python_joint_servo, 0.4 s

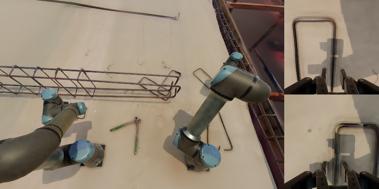R joints 56 -52 87 -126 -90 -68, 642 -619 9, 0 0 -100, -57 82 0, 34. L joints 104 -99 145 -139 -83 -70, 266 593 50, 1 14 -99, -100 9 0, 30. Camera -108 21 1030, 50 1 -86, 4 -100 1
right.servo_j([0.980, -0.910, 1.517, -2.192, -1.576, -1.179])
right.gripper.move(0.034)
left.servo_j([1.823, -1.732, 2.526, -2.426, -1.442, -1.215])
left.gripper.move(0.030)

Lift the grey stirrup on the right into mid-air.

right.gripper.move(0.000)
